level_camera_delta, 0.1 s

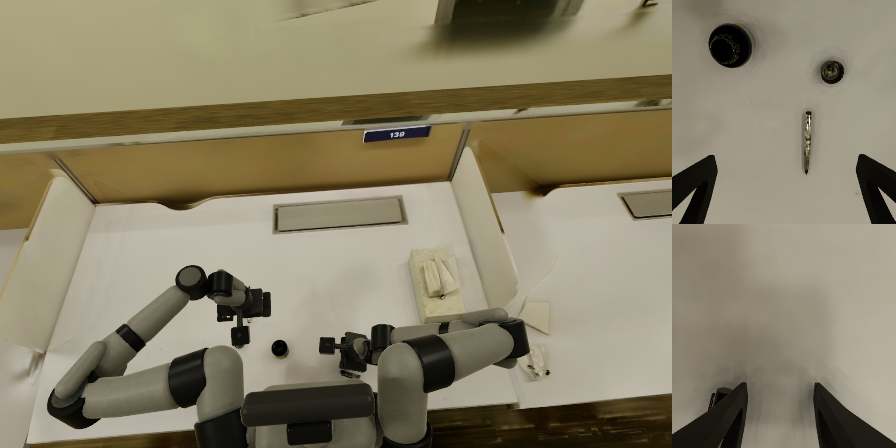R -3 1166 300, -42 91 0, 5 2 100, 41. L -257 1003 376, 0 100 -2, -99 0 -11, 89. Camera 1180, -2 83 56, 100 2 0

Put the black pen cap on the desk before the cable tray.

R499497502501500500501 L502500499
